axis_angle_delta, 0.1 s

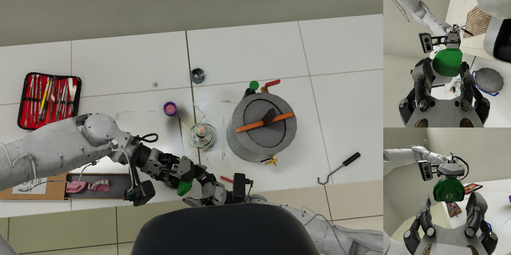R 256 10 170, 42 77 48, 88 -23 -42, 92. L 267 18 185, -48 -81 -35, -28 51 -81, 62. Camera 188 6 993, 26 -3 -97, -10 -100 0

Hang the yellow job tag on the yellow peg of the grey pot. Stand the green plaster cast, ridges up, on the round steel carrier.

right position: 0.1 0.1 0.2; rotation: 0.71 0.04 -0.71 0.6; gripper: 8.1
left position: 0.0 0.0 0.0; rotation: -0.65 0.73 0.22 0.1; gripper: 5.2
